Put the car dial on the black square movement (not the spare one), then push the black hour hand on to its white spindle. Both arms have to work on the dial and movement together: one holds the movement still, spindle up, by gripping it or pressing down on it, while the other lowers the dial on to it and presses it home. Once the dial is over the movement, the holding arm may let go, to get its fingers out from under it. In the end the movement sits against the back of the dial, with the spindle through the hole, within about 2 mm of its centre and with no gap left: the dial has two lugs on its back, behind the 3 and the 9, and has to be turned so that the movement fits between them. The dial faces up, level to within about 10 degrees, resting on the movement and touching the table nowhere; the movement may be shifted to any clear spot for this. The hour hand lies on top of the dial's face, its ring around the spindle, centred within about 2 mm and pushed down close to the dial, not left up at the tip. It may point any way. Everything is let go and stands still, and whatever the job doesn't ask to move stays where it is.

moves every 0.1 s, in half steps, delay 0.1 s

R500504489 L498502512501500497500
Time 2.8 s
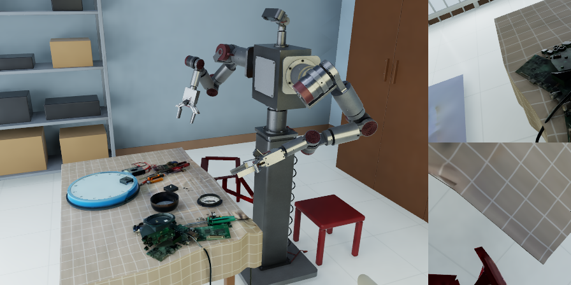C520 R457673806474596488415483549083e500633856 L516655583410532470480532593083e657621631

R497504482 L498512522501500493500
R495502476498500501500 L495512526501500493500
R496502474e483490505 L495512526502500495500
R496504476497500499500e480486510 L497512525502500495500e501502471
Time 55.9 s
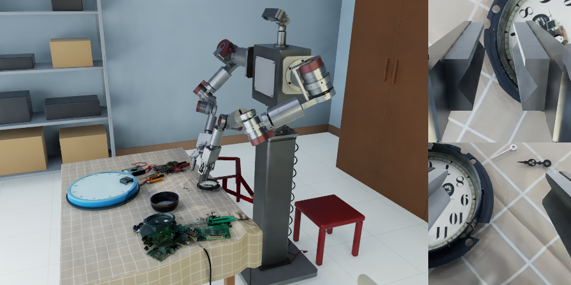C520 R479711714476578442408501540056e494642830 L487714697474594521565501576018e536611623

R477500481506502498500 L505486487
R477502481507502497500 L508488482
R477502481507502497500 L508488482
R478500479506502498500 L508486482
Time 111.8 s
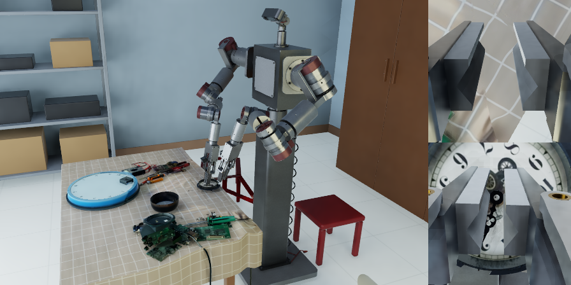C520 R493722706486599493457500590009e504631776 L510696661474594521565501576018e549611581

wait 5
R500502500
hold
R500504500
R500504500
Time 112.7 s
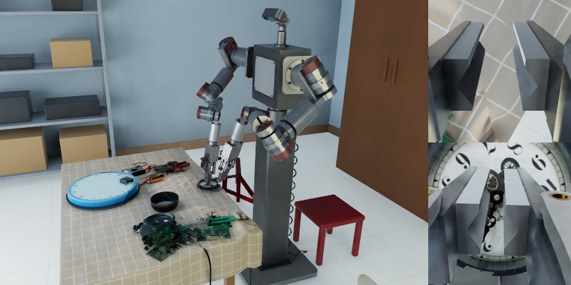C520 R493722705486599493457500590009e504631775 L510696661474594521565501576018e549611581

R501504502
R500504500
R500504500
R500500500
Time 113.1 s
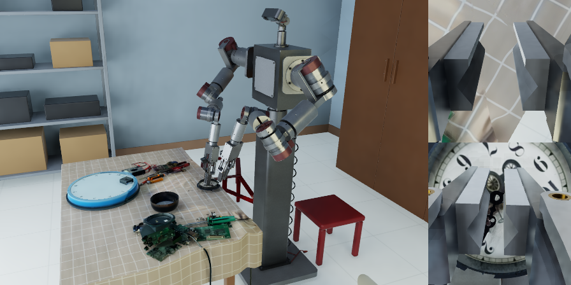C520 R493723705486599493457500590009e504631775 L510696661474594521565501576018e549611581

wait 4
R501500502
R502500504
hold
hold
hold
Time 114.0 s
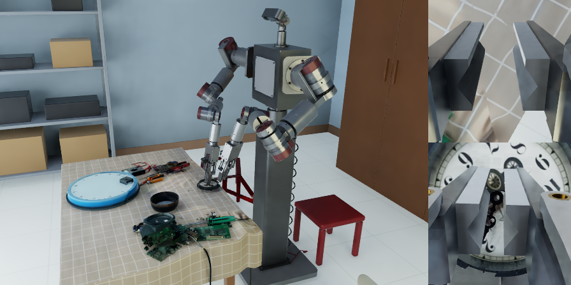C520 R493723705486599493456500590009e504631775 L510696661474594521565501576018e549611581

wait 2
R499500503
R499500503
R497500503
R497500503
hold
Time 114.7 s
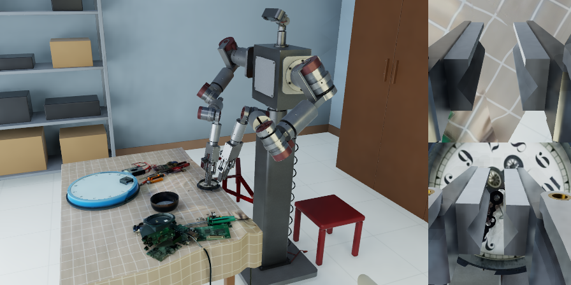C520 R493722705486599493456500590009e504631775 L510696661474594521565501576018e549611581

hold
hold
hold
hold
hold
R498500501
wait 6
R500502500
hold
R500502500
R500504500
R500504500
R500504500
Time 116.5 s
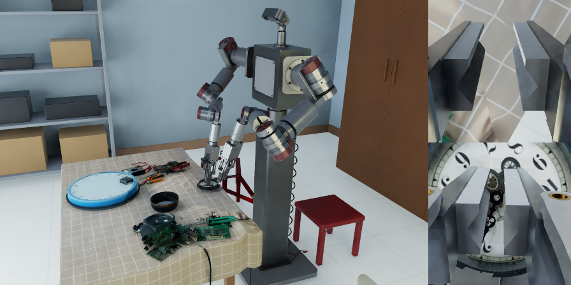C520 R493723705486599492456501590009e504632776 L510696661474594521565501576018e549611581

R500504500
R500504500
R500504500
R500504500
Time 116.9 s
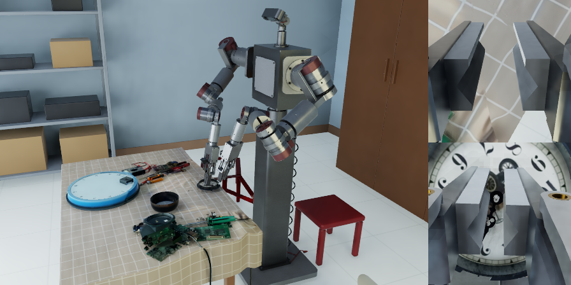C520 R492724705485599492457500590009e504632776 L510696661474594521565501576018e549611581

hold
R500502500
R500504500
R501504502
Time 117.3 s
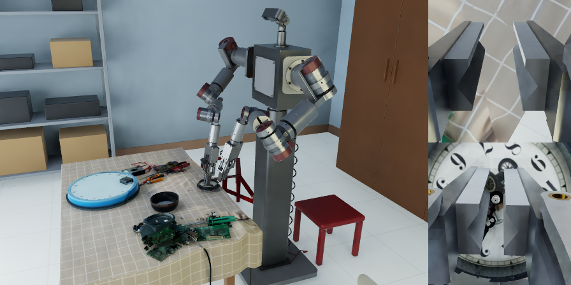C520 R492724706485599493457500590009e504632776 L510696661474594521565501576018e549611581

hold
R500502500
R500504500
hold
R500500500
hold
R500498500
R501498502
hold
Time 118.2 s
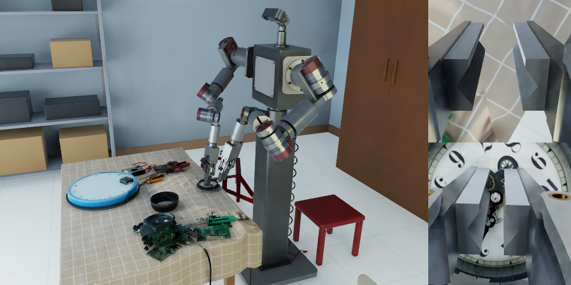C520 R492724706486599493456500590009e504632776 L510696661474594521565501576018e549611581

hold
hold
hold
R497500499
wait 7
R500500500500500500515
R499500498500500500515
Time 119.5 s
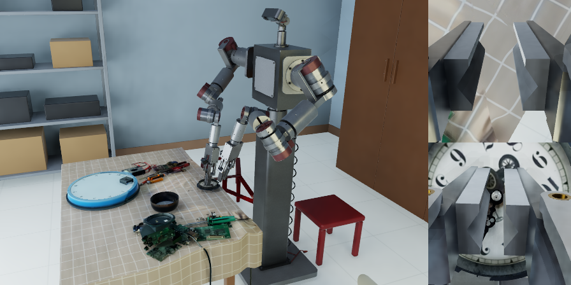C520 R493724706486599493456500590013e504632776 L510696661474594521565501576018e549611581

R500500500500500500510
hold
hold
hold
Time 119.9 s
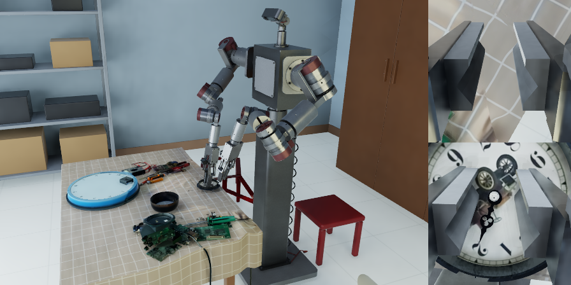C520 R493725706486599493457500590023e504632776 L510696661474594521565501576018e549611581

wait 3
R500496500
R500492500
R500482500
R499470498
R497452499500500500540
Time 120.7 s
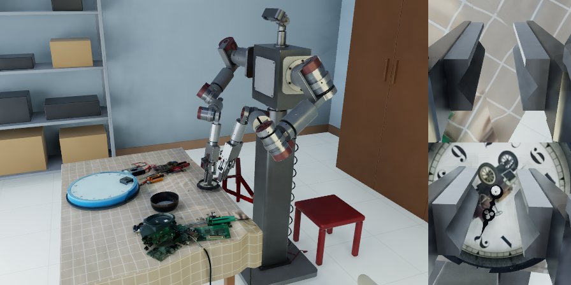C520 R493721706486599493456500590023e503631776 L510696661474594521565501576018e549611581

R497434499500500500540
R503432501500500500533
R508436503500500500514
R506464504500500500505
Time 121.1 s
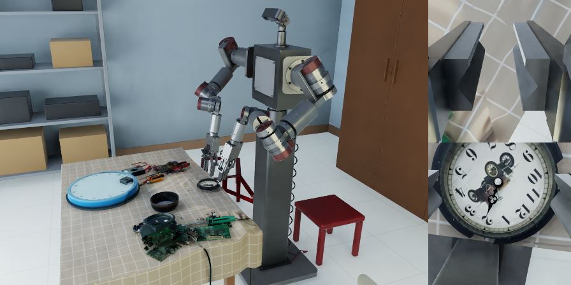C520 R494708707486599493456500590068e501630775 L510696661474594521565501576018e549611581

R501490502
hold
hold
hold
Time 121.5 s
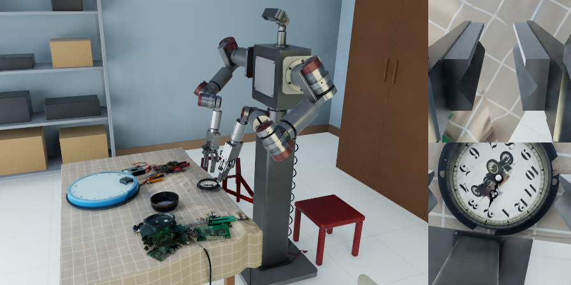C520 R494706706486599493456500590069e500629775 L510696661474594521565501576018e549611581

hold
hold
hold
hold
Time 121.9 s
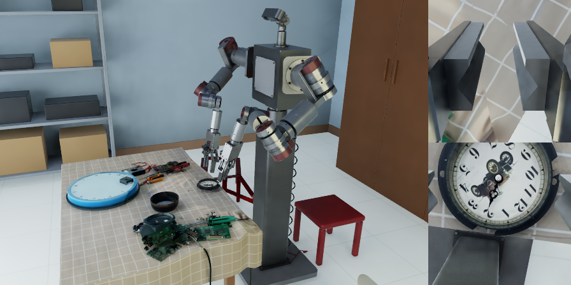C520 R494706706486599493456500590069e500629775 L510696661474594521565501576018e549611581

hold
hold
hold
hold
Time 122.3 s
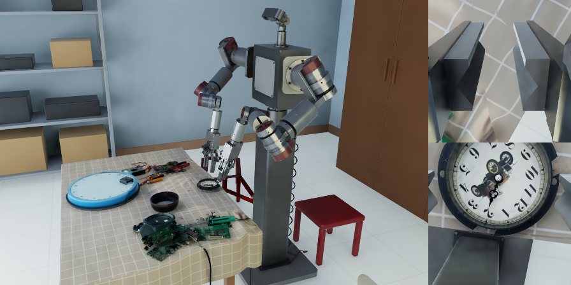C520 R494706706486599493456500590069e500629775 L510696661474594521565501576018e549611581

hold
hold
hold
hold
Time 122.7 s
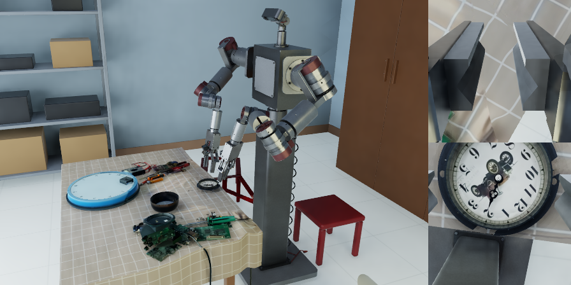C520 R494706706486599493456500590069e500629775 L510696661474594521565501576018e549611581

done
